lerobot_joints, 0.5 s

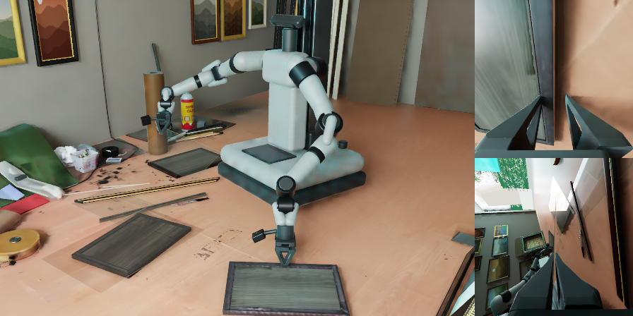R joints 2 74 0 -78 106 67 -44, 399 -387 261, 54 77 -34, -20 -28 -94, 3. L joints -8 48 -21 -73 -9 40 -40, 372 472 20, 8 12 -99, -61 -78 -14, 40. Camera 1256 1504 883, -52 -78 -34, -83 56 0
{"right_j1.pos": 1.6, "right_j2.pos": 74.1, "right_j3.pos": 0.2, "right_j4.pos": -78.3, "right_j5.pos": 105.6, "right_j6.pos": 66.8, "right_j7.pos": -43.6, "right_grip.pos": 3, "left_j1.pos": -8.5, "left_j2.pos": 48.3, "left_j3.pos": -21.0, "left_j4.pos": -73.0, "left_j5.pos": -8.8, "left_j6.pos": 39.6, "left_j7.pos": -40.0, "left_grip.pos": 44}

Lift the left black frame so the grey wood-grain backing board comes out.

{"right_j1.pos": 1.6, "right_j2.pos": 74.1, "right_j3.pos": 0.2, "right_j4.pos": -78.3, "right_j5.pos": 105.6, "right_j6.pos": 66.8, "right_j7.pos": -43.6, "right_grip.pos": 0, "left_j1.pos": -8.6, "left_j2.pos": 46.6, "left_j3.pos": -20.4, "left_j4.pos": -71.0, "left_j5.pos": -10.0, "left_j6.pos": 38.7, "left_j7.pos": -39.6, "left_grip.pos": 44}
